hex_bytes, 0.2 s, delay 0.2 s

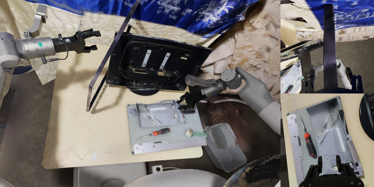R 442 702 302, -49 85 -20, 2 24 97, 31. L -11 492 414, 90 7 44, 8 -100 -1, 70. Camera 871, 28 87 41, 95 -31 0

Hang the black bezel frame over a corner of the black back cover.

done
